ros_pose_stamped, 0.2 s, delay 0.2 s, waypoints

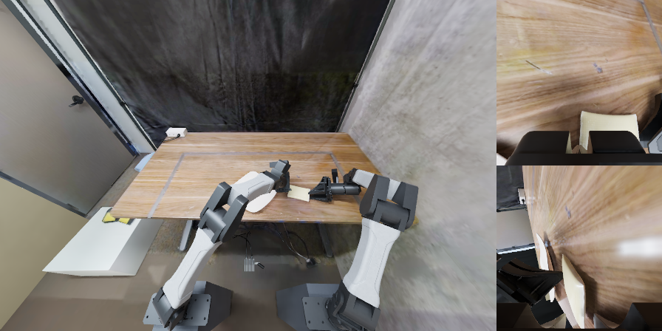R 412 -289 26, 29 84 -46, -19 -41 -89, 36. L 446 -176 14, 46 -52 -72, -27 -85 45, 0. Camera 30 15 650, 69 3 -72, 2 -100 -2
right_pose: {position: {x: 0.4121, y: -0.2889, z: 0.0257}, orientation: {x: -0.838, y: 0.162, z: -0.076, w: 0.516}}
right_gripper: {position: 0.0358}
left_pose: {position: {x: 0.4460, y: -0.1761, z: 0.0137}, orientation: {x: 0.924, y: -0.069, z: 0.268, w: 0.264}}
left_gripper: {position: 0.0000}

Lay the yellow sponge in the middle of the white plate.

right_pose: {position: {x: 0.4204, y: -0.2697, z: 0.0356}, orientation: {x: -0.841, y: 0.148, z: -0.090, w: 0.512}}
right_gripper: {position: 0.0361}
left_pose: {position: {x: 0.4460, y: -0.1761, z: 0.0137}, orientation: {x: 0.923, y: -0.068, z: 0.269, w: 0.266}}
